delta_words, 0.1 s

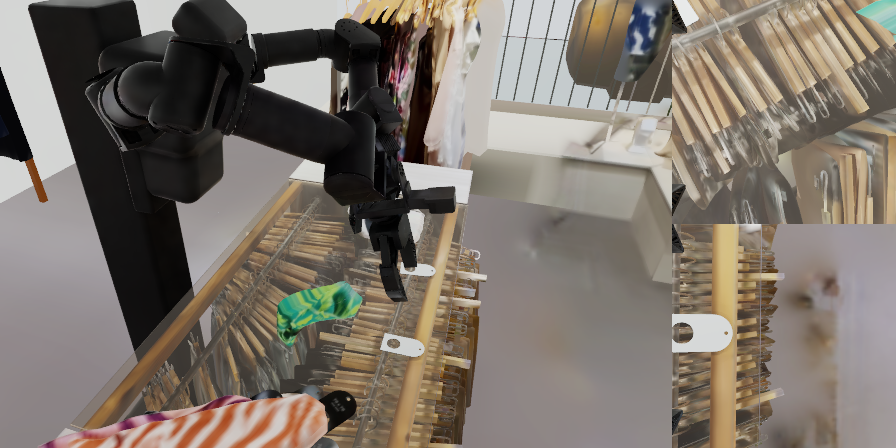R 139 606 727, 29 95 -9, -30 0 -95, 103. L 96 710 1037, -4 98 -20, -71 12 69, 101. Camera 759, 0 53 85, 100 0 0

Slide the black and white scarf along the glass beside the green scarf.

R right 0 tipaway 0 L right 33 up 4 away 83 tipaway 6 ccw 5 tipright 1 open 1
